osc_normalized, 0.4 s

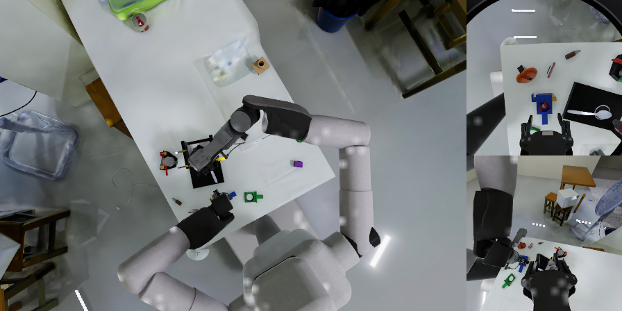R 433 64 363, -10 77 -63, 99 15 2, 36. L 279 81 70, 0 0 -100, 100 -7 0, 69. Camera 352 -34 1318, 5 -2 -100, -55 -84 -1

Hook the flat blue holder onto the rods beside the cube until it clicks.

[0.000, 0.000, 0.000, 0.000, 0.000, 0.000, -0.03, -0.004, 0.002, -0.117, 0.000, 0.000, 0.000, -0.98]
